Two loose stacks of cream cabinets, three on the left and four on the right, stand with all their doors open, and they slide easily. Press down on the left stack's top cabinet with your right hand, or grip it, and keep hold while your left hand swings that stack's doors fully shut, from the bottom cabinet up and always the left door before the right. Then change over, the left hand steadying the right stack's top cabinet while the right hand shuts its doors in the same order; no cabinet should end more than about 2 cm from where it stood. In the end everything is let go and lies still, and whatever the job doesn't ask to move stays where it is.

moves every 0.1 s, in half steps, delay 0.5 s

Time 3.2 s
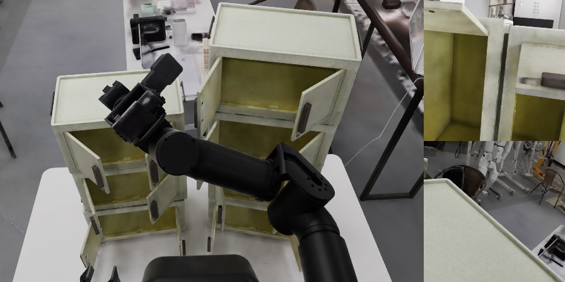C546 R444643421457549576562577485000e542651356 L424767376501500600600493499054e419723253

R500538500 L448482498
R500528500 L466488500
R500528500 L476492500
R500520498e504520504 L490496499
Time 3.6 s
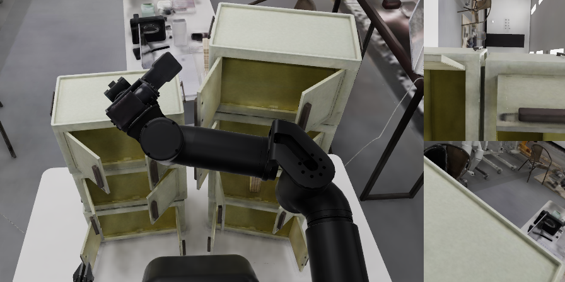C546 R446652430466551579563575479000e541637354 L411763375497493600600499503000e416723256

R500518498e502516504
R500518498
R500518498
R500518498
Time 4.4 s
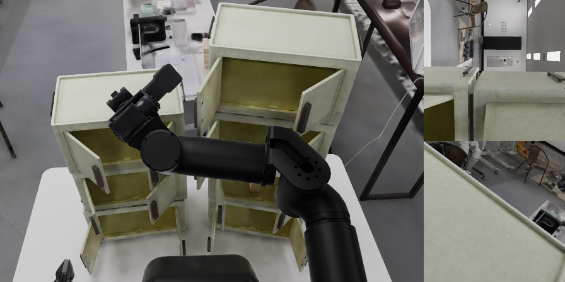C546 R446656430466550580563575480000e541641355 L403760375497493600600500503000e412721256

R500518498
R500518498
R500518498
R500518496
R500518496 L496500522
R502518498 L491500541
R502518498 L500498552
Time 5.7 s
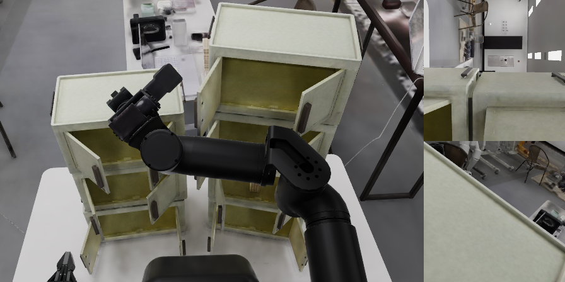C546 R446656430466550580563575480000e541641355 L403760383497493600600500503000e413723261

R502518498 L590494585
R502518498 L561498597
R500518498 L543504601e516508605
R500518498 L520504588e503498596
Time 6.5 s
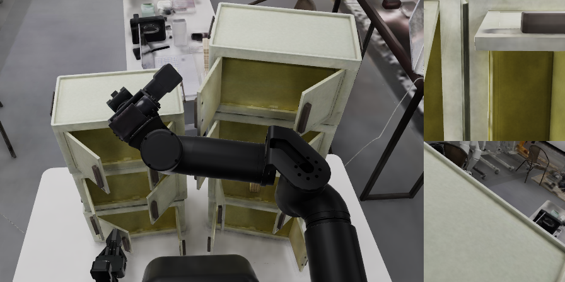C546 R446656430466550580563575480000e541640355 L433762405496494600600500504000e427729278

R500518496 L520494441e468498448
R500518496 L560502418
R502518498 L589506412
R502518498 L614502418
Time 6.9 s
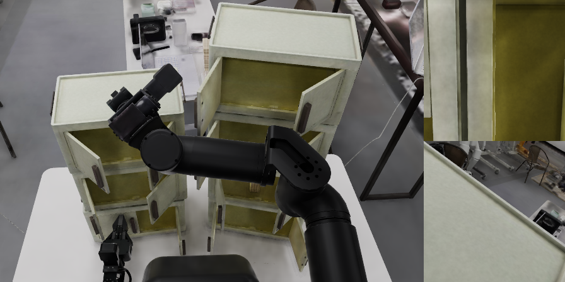C546 R446656430466550580563575480000e541640355 L433763414497493600600500503000e427729288

R500518496 L624502427
R500518496 L635500440e536504479
R502518498 L638500450e538504497
R502518498 L638494474
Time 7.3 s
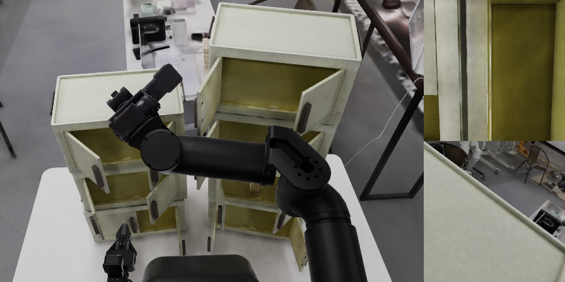C546 R446656430466550580563575480000e541640355 L443761401497492600600501504000e426729279

R500518496 L629494491
R500518496 L597494521
R502518498 L573494541e531500568
R502518498 L530492556e503498574
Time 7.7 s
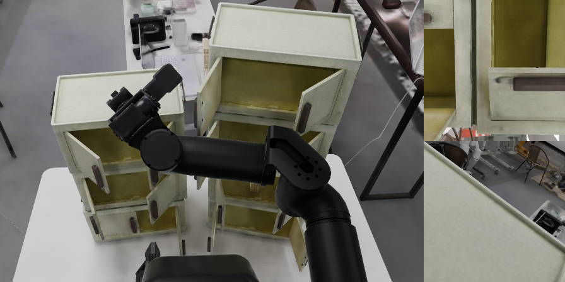C546 R446656430466550580563575480000e541640355 L468761388496493600600501504000e434730273

R500518496 L510488559
R500518496 L462494531
R502518498 L433496505
R502518498 L401502505e418496498
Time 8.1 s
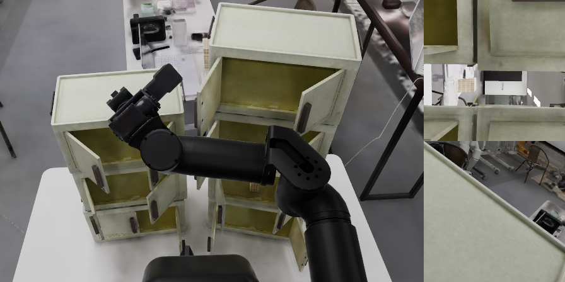C546 R446656430466550580563575480000e541640355 L488761390495494600600499505000e443730278

R500518496 L393500514e415490508
R500518496 L397494541
R502518498 L407494559
R502518498 L422500579
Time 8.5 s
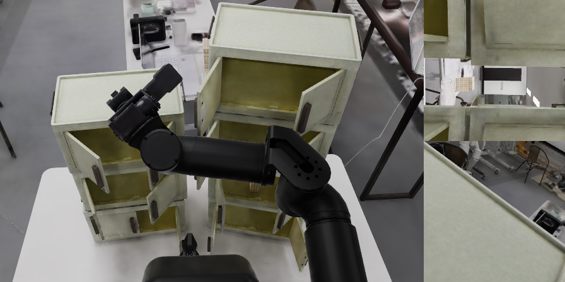C546 R446656430466550580563575480000e541640355 L483760397497493600600500503000e438730286

R500518496 L438508586
R500518496 L465506568
R502518498 L480502549
R502518498 L494498526
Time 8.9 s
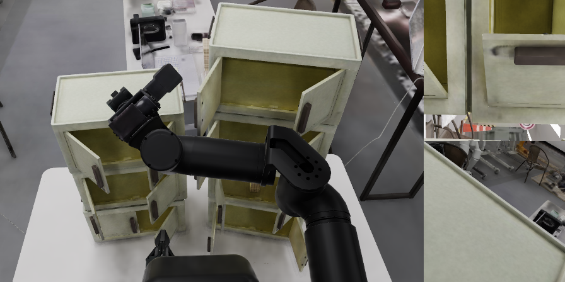C546 R446656430466550580563575480000e541640355 L463761404498494600600500502000e428729289

R500518496 L497496510
R500518496 L500496502
R502518498 L500496502
R502518496 L500496502
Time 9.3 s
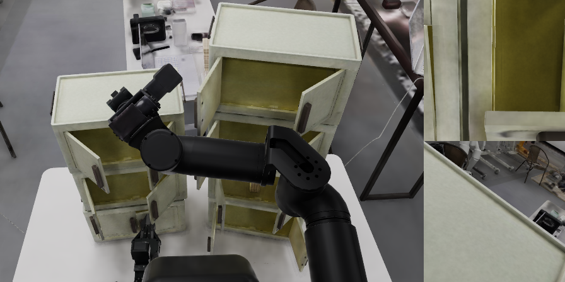C546 R446656430466550580563575480000e541640355 L454763417497494600600500503000e428727298

R500518496 L500496504
R500518498 L500496502
R500518498 L500496502
R500518496 L500496502
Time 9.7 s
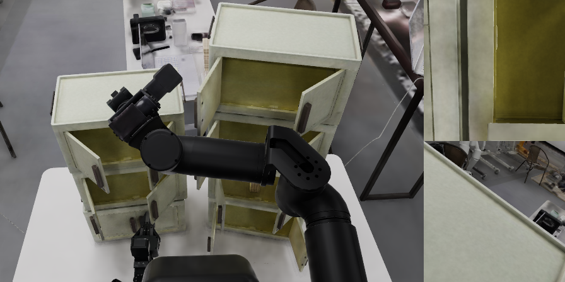C546 R446656430466550580563575480000e541640355 L454763418497494600600500503000e427727297

R500518496 L502496502
R500518498 L502496502
R500518498 L500496502
R500518498 L500496502
R500518496 L500472470
R500518496 L498446438502500500500
R500518498 L483434403504502500500
R500518498 L468432387
R500518498 L450430386502502500500
R500518496 L442426392
R500518496 L431426401502502500500
R500518498 L428422409504502500500e409420429
R500518498 L421422432e416414448
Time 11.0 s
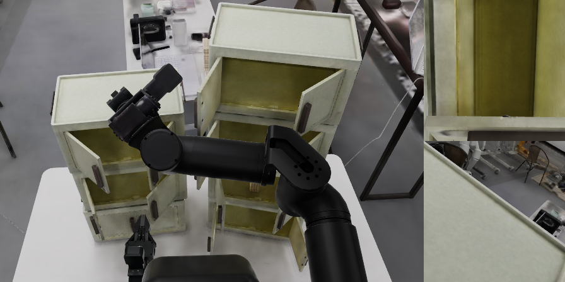C546 R446656430466550580563575480000e541640355 L450749402496491600600500504000e413724284

R500518498 L417422454502500502500
R500518496 L427426485
R500518496 L441436508
R502518498 L474452532
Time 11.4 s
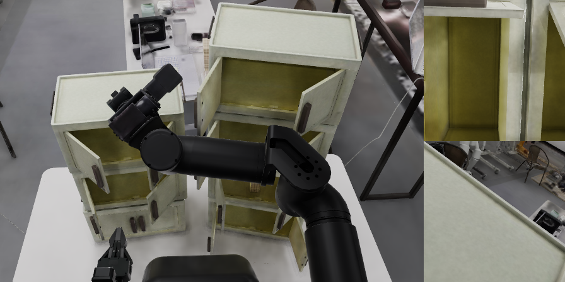C546 R446656430466550580563575480000e541640355 L437732383497487599600499503000e393711269

R502518498 L501468548
R500518498 L534484553
R500518496 L557492548
R502518498 L565494565
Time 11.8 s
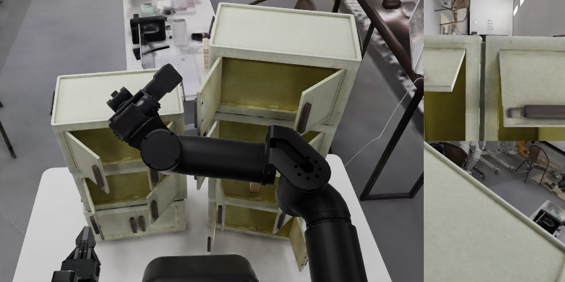C546 R446656430466550580563575480000e541640355 L421717379497487599600500503000e380697266

R500518498 L564492587
R500518498 L547496598e568572561
R500518498 L531500598e566560563
R500518496 L512508581
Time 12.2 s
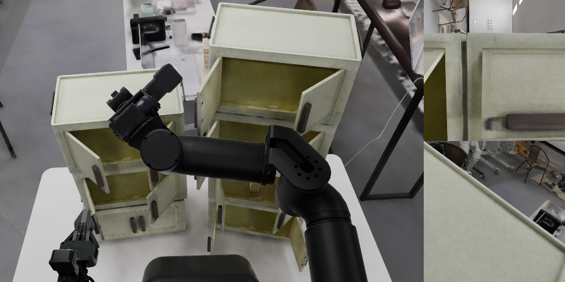C546 R446656430466550580563575480000e541640355 L426714389497487599600501503000e381700272

R500518496 L503508564
R502518498 L499508536
R502518498 L499504516
R500518496 L510502471
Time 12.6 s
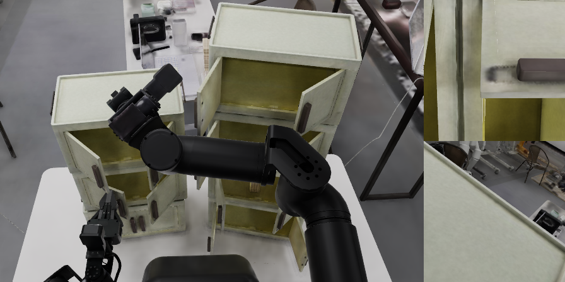C546 R446656430466550580563575480000e541640355 L436714407498487599600501502000e392712281

R500518496 L519498433
R500518496 L549498411
R500518496 L575498409
R500518496 L596498421
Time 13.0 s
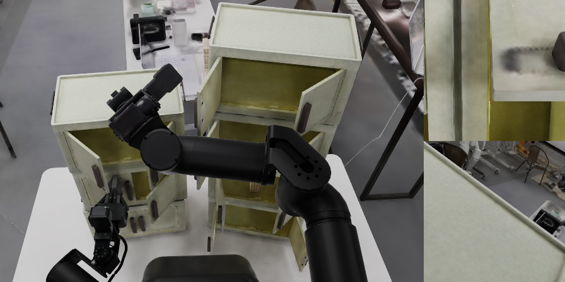C546 R446656430466550580563575480000e541640355 L436715415497486599600500503000e397716286

R500518496 L603498431e546532469
R500518496 L597498461e561538486
R500518496 L587502486
R500518496 L559502520
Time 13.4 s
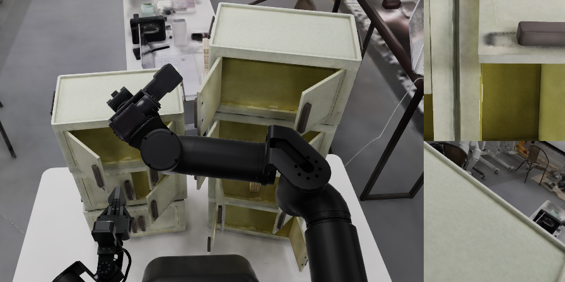C546 R446656430466550580563575480000e541640355 L444712400496485599600501504000e397716280

R500518496 L537506543
R500518496 L497504548
R500518496 L473502544
R500518496 L458500555
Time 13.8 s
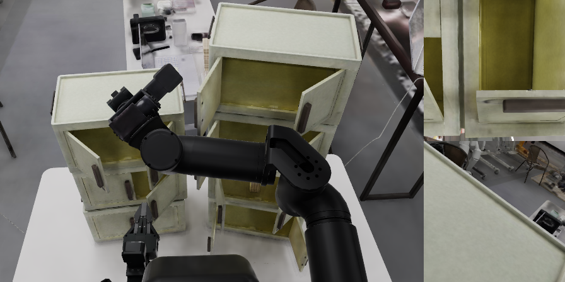C546 R446656430466550580563575480000e541640355 L463712392497486599600501503000e405721277

R500518496 L457500567
R500518496 L463502571
R500518496 L471508570e521504536
R500518496 L482512555e524506526
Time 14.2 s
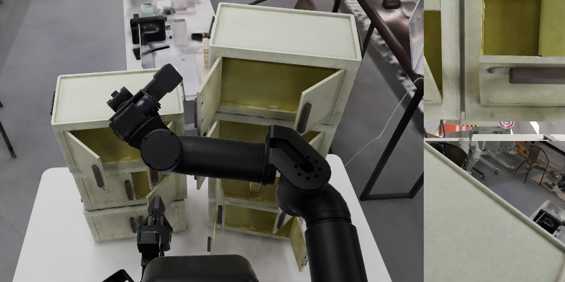C546 R446656430466550580563575480000e541640355 L465713400498487599600500502000e410724283

R500518496 L485512541
R500518496 L493506520
R500518496 L498500506
R500518496
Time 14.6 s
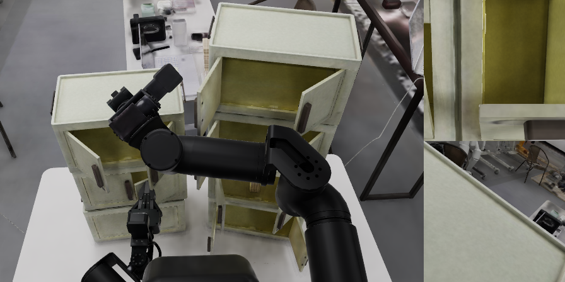C546 R446656430466550580563575480000e541640355 L458714413498486599600500502000e410723289

R500518496
R500518496
R500518496
R500518496
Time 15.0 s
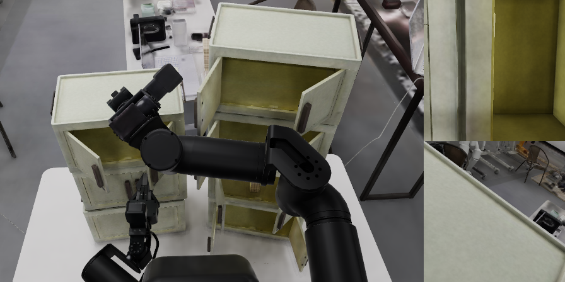C546 R446656430466550580563575480000e541640355 L456716418497486599600500503000e413724292

R500518496
R500518496
R500518496
R500518496
R500518496
R500518496
R500518496 L499484462504500500500
R500518496 L498466422510500499500
R500518496 L476462390512502501500
R500518496 L455460380512502501500
R500518496 L432450387514500501500
R500518496 L425446394516500501500e428442409
R500518496 L417438424510500503500e427430427
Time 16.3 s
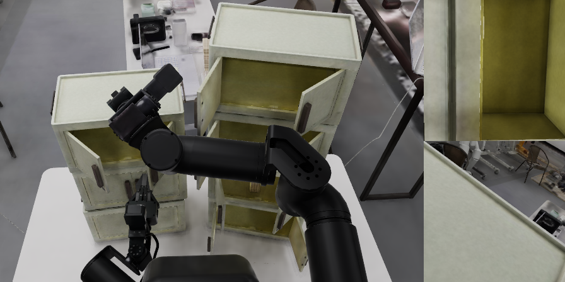C546 R446656430466550580563575480000e541640355 L456710411497482598600500503000e409722287

R500518496 L414434448
R500518496 L434428491
R500518496 L458436525
R500518496 L493462542
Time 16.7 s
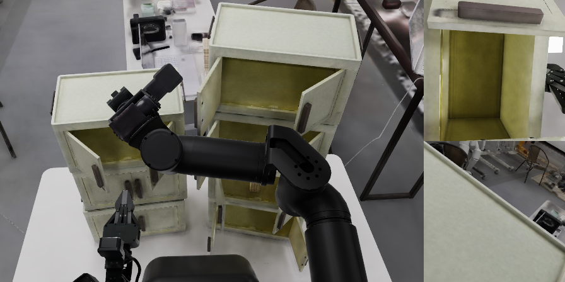C546 R446656430466550580563575480000e541640355 L444698389497469595600499502000e395714272

R500518496 L521484544
R500518496 L532500558
R500518496 L529500570
R500518496 L521496574
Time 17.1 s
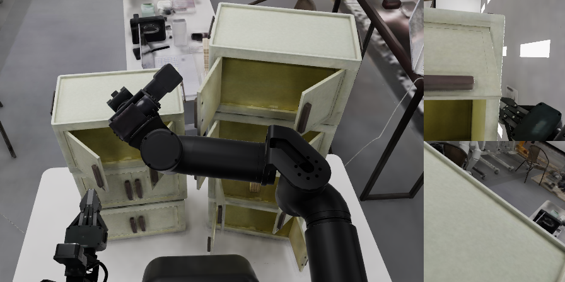C546 R446656430466550580563575480000e541640355 L431686385497470595600499502000e384703266

R500518496 L513498573e542538557
R500518496 L505498567e537528549
R500518496 L498500560
R500518496 L497500538
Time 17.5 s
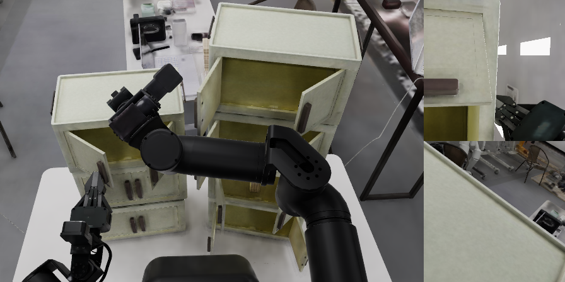C546 R446656430466550580563575480000e541640355 L435683397498469595600500502000e388708276

R500518496 L499502518
R500518496 L514506467
R500518496 L525506426
R500518496 L563510402
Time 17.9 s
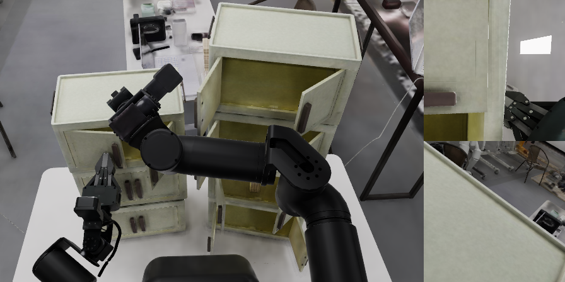C546 R446656430466550580563575480000e541640355 L437682411498469595600500502000e394714285

R500518496 L591514400
R500518496 L617514412e550536468
R500518496 L626510427e574548481
R500518496 L619508461
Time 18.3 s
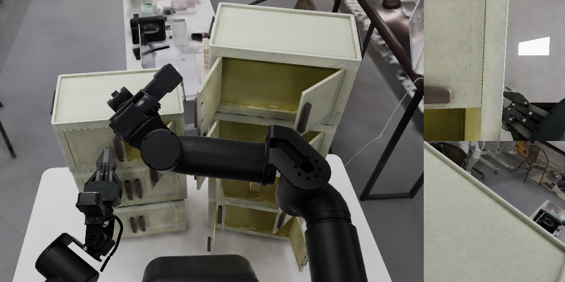C546 R446656431466550580563575480000e541640355 L439681406497468595600499503000e396715285

R500518496 L609506490
R500518496 L570502527
R500518496 L536502551
R500518496 L486500551
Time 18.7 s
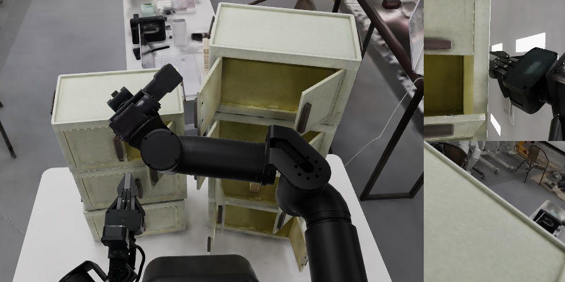C546 R446656431466550580563575480000e541640355 L459682388497468595600501504000e402719280

R500518496 L453500543
R500518496 L432502553
R500518496 L429504567
R500518496 L436502578e498496526
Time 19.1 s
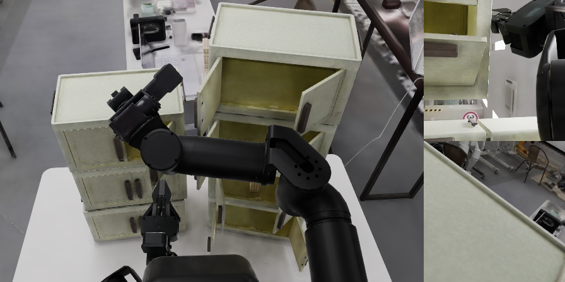C546 R446656431466550580563575480000e541640355 L475683391498469595600499502000e413725284

R500518496 L448500578e510498533
R500518496 L465502562
R500518496 L479500545
R500518496 L492502522
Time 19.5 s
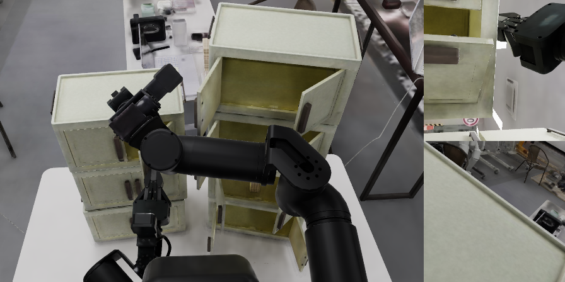C546 R446656431466550580563575480000e541640355 L464683403499469595600499501000e412724289

R500518496 L497502508
R500518496
R500518496
R500518496 L500504500
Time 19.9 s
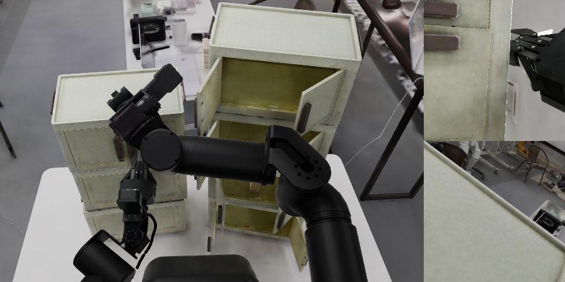C546 R446656431466550580563575480000e541640355 L457683415498469595600500502000e412723294

R500518496 L500504500
R500518496
R500518496
R500518496
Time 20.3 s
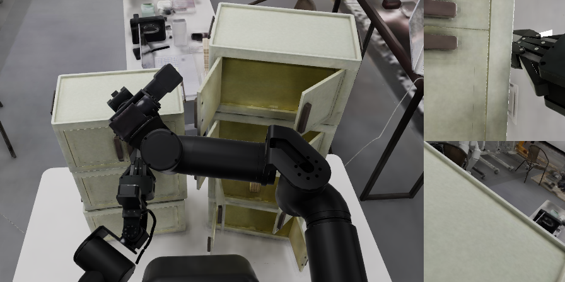C546 R446656431466550580563575480000e541639355 L457683416498469595600500502000e412723294

R500518496
R500518496
R500518496
R500518496
R500518496
R500518496
R500486494 L504500472
R500454494 L508500444
R483436465518494501500 L462488437498500500500
R468428440540490505500 L414478442494500500500
R472480410540484499500e516512505 L383460457494498502500
R491510405540486495500e522522508 L380450469494500504500
R516568413539488491500 L385428478494498504500e439456459
R534600420541488485500 L395412482494498504500e452460476
R550626441542490477500 L415388486494498502500
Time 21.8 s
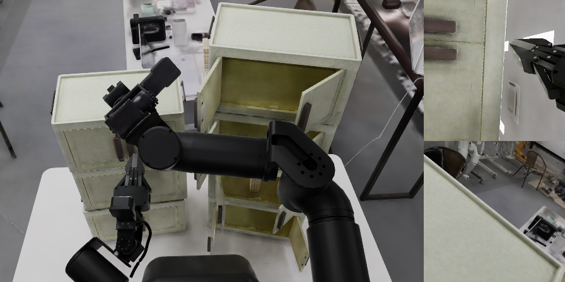C546 R443647424463541583564577490000e542637354 L449681405498471596600499502000e405720286

R555628454544492473500e515558509 L427376489492496501500
R559632466542494469500e517580509 L464356493492500503500
R564644477540498469500 L496348500490502503500
R567646485532502468500 L522342508488508505500
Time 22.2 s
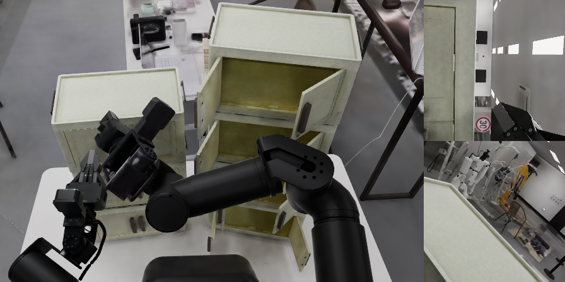C546 R445656406457516589567571520000e545641356 L427669401499478598600499501000e391711279

R561636484524504468500e544602495 L533342514488514505500
R561632486520514467500e555618488 L543358519488516505500
R546582501507516482500 L529402510494508506500
R538580495509516483500 L537406513490512505500
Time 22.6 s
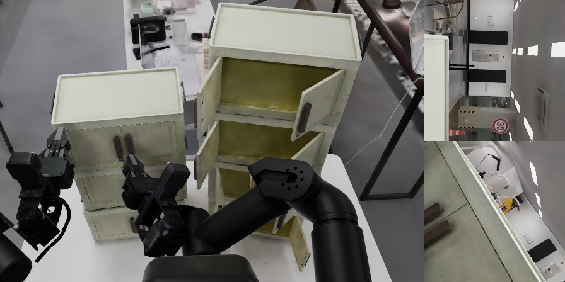C546 R457681397454496589578547543000e549653357 L420648401500492600600498500000e381697289

R526548498511512487500e525558484 L531430508492510503500
R538582495505522482500e549604459 L553416512492516501500
R555600494512532479500 L585416520484526503500
R571634491503536480500 L609406524488530505500
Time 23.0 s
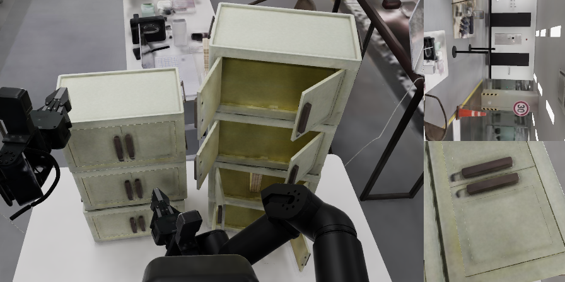C546 R468705394458493591588523542000e555671355 L427625404509504600600499491000e374673308

R567630491499534488500e523626407 L617412520490532505500
R559616492498528494500e508602412 L625432521488532505500
R557610492496522498500 L627442521490530505500
R547588493496518500500 L631460524489526507500
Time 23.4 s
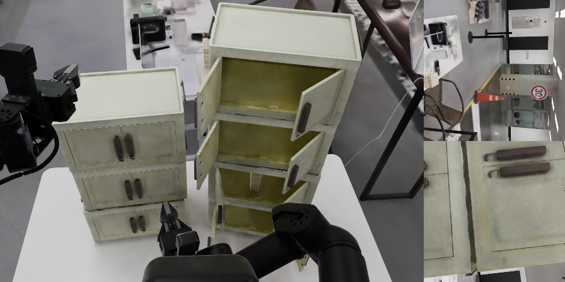C546 R476720393470488595595506530000e560687348 L438613408522516596598499478000e381658323

R535572492496514500500e489552435 L632472528489522509500
R524552496498510500500e495548435 L634488530487520511500
R530550496496512500500 L634498528485518509500e595426511
R522534500498510500500 L632504532487514509500e594430501
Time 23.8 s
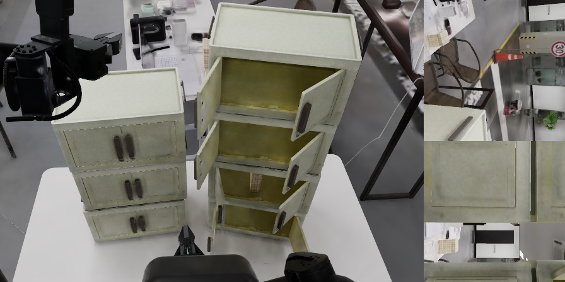C546 R486741392487489599599500513000e563707334 L459601413540525588591499459000e395642337

R512524499498506500500 L625506539491508509500
R508514501e499520464 L612516536496504506500
R506508502e503522460 L596526535
R514508501498506502500 L570536533
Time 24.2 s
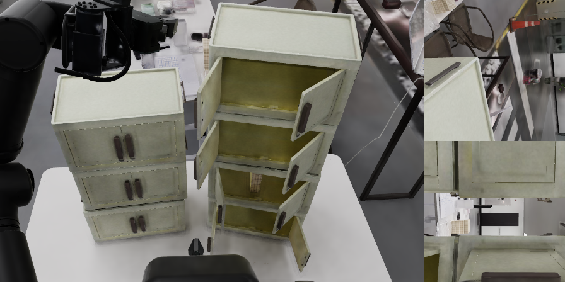C546 R494756390497492600600500503000e561717322 L489598420553537576583498444000e417627345

R508502503 L552540528e532502502
R502498504 L525538516e504508504
Re502510478 L504536506
Re502512472 L498528502
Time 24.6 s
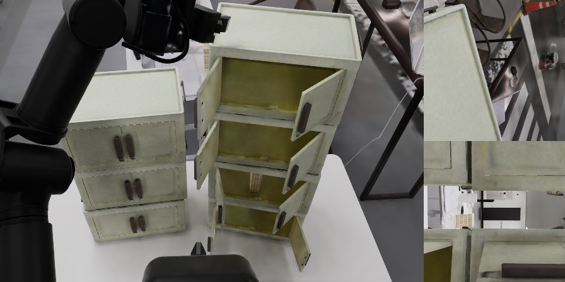C546 R495759390499493600600500501000e560720317 L511601429554542573581499441000e433619345

R508504501 L500528500
R504500502 L502520498
L502518498
R502496502 L502518500
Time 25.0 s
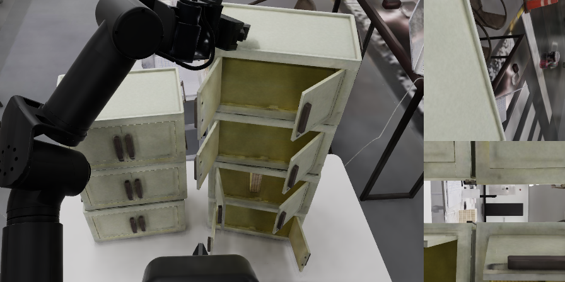C546 R495759390499493600600500501000e560722314 L517608432554542573581499441000e438621346

R502498502 L502518500
L502518500
R502498502 L502518500
R500498504 L502518500
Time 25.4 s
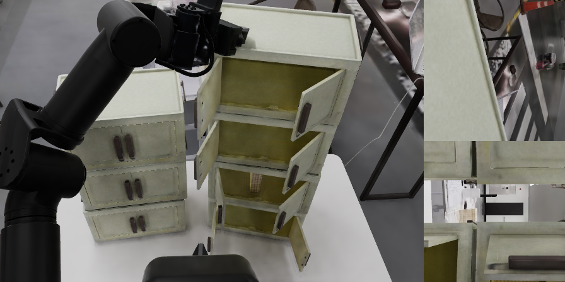C546 R495760390500494600600500500000e560723311 L517609432554540574581499441000e435623348

R500498504 L502518500
R502496502 L502518500
R502496502 L502518500
R502496504 L502518500
R502498504 L502518500
R502498504 L502518500
R496496524 L502518500
R493496546 L502518500
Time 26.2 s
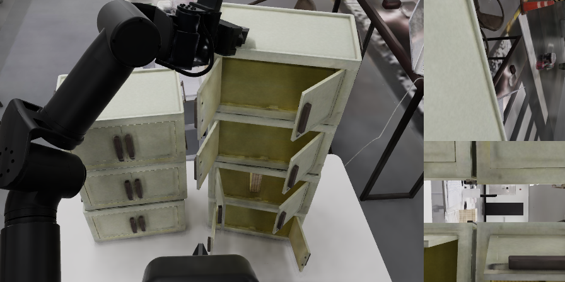C546 R495760390500494600600500500000e559723311 L517609432554540574581499441000e435623348

R502492558 L502518500
R512492559 L502518500
R539492537e518500497 L502518500
R563492515e549502488 L502518500
R591502513 L502518500
R597500523 L502518500
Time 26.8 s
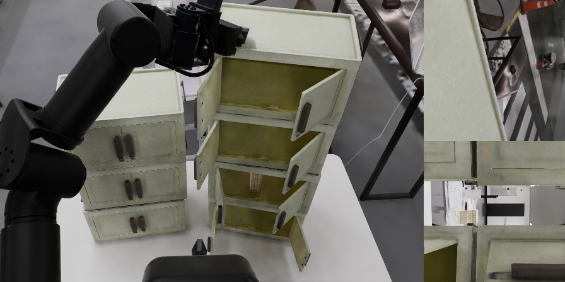C546 R495760396500494600600500500000e559722312 L517609432554540574581499441000e435623348

R595496545 L502518500
R588496559 L502518500
R573498569 L502518500
R563504575 L502518500
